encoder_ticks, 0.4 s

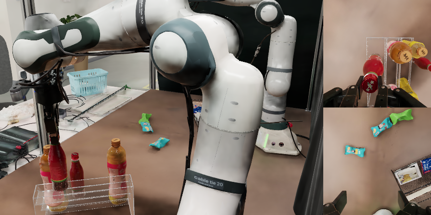R joints 9 -1 1 -92 0 84 5, 503 -430 456, -14 -1 -99, 7 -100 0, 87. L joints -1 -6 -11 -114 0 107 -48, 515 423 357, -1 0 -100, 60 -80 -1, 28. Camera -147 1107 777, 39 -85 -34, -91 -42 0
2151,2035,2064,996,2050,3000,2109,87,2041,1978,1919,753,2043,3269,1501,28

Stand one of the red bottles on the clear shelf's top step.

2151,2035,2064,996,2050,3000,2109,87,2041,1985,1918,715,2044,3322,1500,0
